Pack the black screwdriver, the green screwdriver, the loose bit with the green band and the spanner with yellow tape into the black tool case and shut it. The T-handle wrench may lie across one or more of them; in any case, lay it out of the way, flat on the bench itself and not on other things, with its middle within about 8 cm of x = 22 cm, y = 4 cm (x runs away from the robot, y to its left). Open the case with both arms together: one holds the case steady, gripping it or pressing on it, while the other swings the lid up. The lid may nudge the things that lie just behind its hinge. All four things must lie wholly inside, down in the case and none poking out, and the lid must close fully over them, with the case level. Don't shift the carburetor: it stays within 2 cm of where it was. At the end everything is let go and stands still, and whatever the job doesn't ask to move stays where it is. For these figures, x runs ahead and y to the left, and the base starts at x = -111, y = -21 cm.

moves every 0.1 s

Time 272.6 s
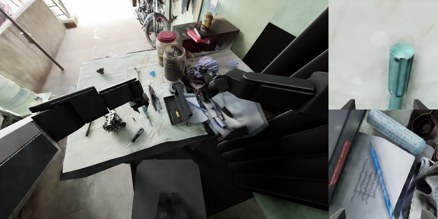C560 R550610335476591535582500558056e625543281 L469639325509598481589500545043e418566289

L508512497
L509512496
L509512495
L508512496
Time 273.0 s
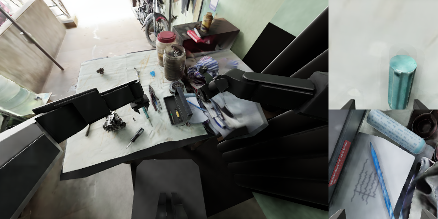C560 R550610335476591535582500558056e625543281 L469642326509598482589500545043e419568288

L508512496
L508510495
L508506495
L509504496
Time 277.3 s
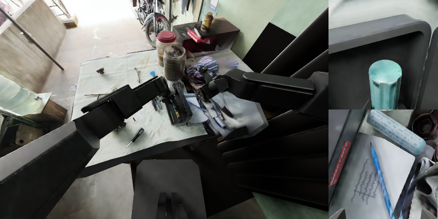C560 R550610335476591534582500558056e625543281 L516641340545589489588458520016e445575293

L503504499
L500502499
hold
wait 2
L499500499500500500514
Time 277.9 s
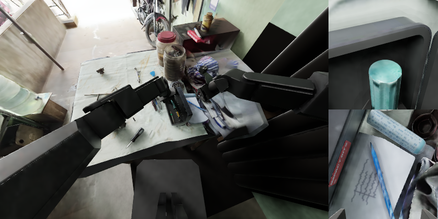C560 R550610335476591534582500558056e625543281 L517642340545589489588458521016e446575293

L499500499500500500510
L499499500500500500509
hold
hold
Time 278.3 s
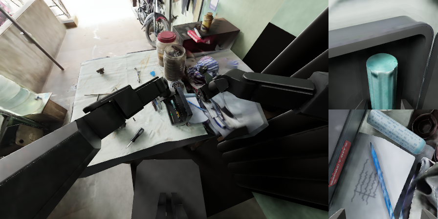C560 R550610335476591534582500558056e625543281 L517642340545589489588458521025e446575293

hold
L492487499
L485474497
L477463491503503500529
L467460488504505502529
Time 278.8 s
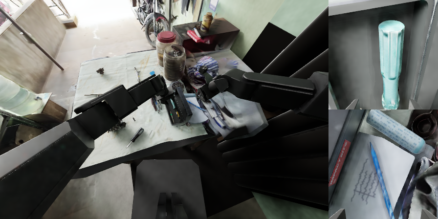C560 R550610335476591534582500558056e625543281 L511635336544589487589459521044e439574292

L469470481506510504517
L475480477508514506500
L483487478505513505500
L480489479505512505500
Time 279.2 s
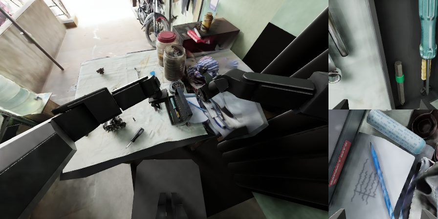C560 R550610335476591535582500558056e625543281 L501631327535593486594465505053e426571290

L475489479506512506500
L476489479506511506500
L478490478506512505500
L478489475507513505500
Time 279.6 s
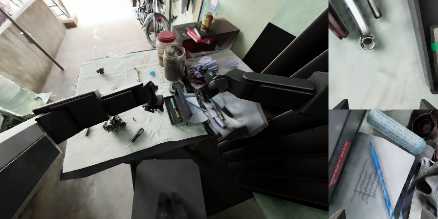C560 R550610335476591534582500558056e625543281 L492630318525596488596474489053e418568288

L478490478506511505500
L478490477506512504500
L477490477507513504500
L475491475506511504500
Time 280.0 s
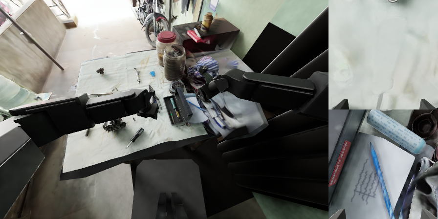C560 R550610335476591534582500558056e625543281 L483629308517598493594482473053e409564284

L475491475507512504500
L477491473507514504500
L480491475505511503500
L482491480506509503500
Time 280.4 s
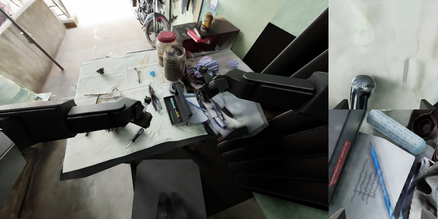C560 R550610335476591534582500558056e625543281 L475629299510599499590490457053e401560280

L484491483506509502500
L484492481504508502500
L485492487504506502500
L491493490502505501500
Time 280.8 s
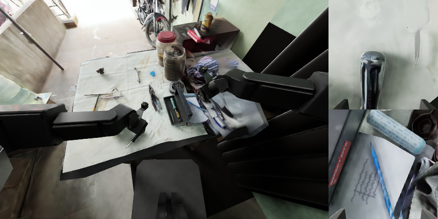C560 R550610335476591534582500558056e625543281 L470628293507600504586496449053e397557278

L492493493502504501500
L492493495503503501500
L492493495503503500500
L493493495502503500500
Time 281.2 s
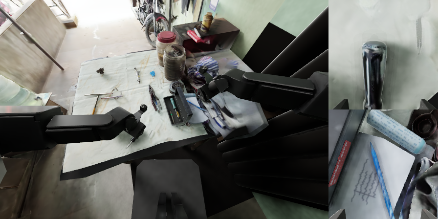C560 R550610335476591534582500558056e625543281 L468628291507600506583498445053e395556276

L492494494502503501500
L493494494502503501500
L494494495
L496494498
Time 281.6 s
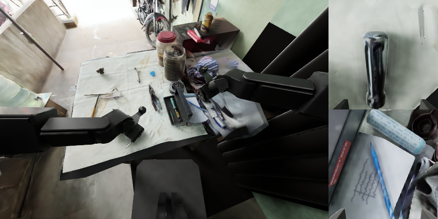C560 R550610335476591534582500558056e625543281 L466628289506600507582499442053e393555275

L497495500
L498495500
L498495500
L498495500
L498495501
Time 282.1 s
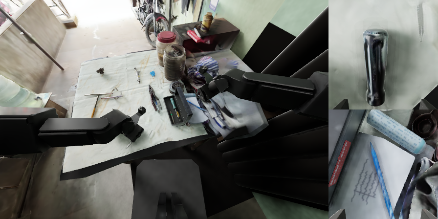C560 R550610335476591534582500558056e625543281 L466627288506600507582499442053e393555275

L498496502
L499497501
hold
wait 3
L499513502500501500500
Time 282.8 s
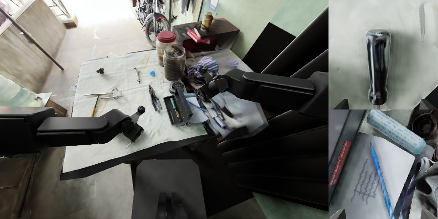C560 R550610335476591534582500558056e625543281 L466627289507599509581499441053e393554275

L497524504
L493524502
L494526499498499502500
L499524498
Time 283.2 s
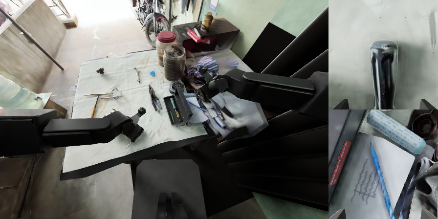C560 R550610335476591534582500558056e625543281 L465632291508599511580500440053e393555274

L497525498498500502500
L498519497498500502500
L503516497
L505515497
